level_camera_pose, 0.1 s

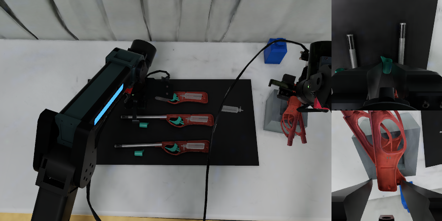R 318 738 327, 12 94 33, -94 0 34, 46. L -98 835 362, 0 99 10, 3 -10 99, 16. Camera 853, -2 93 37, 100 2 0
R579685332512594533406500534046 L476709341500599510503490599016

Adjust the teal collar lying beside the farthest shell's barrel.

R579685331511594532406500533047 L476709341499599510503490599000
